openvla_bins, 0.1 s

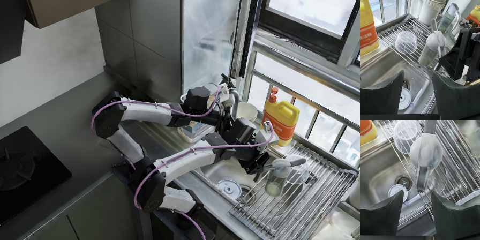R 274 154 1161, 78 25 57, 27 69 -67, 50. L 212 47 1209, 97 24 2, -11 51 -85, 50. Camera 1126, 0 -70 -71

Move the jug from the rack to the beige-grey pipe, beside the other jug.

128 129 129 127 128 129 147 128 128 128 128 128 128 149
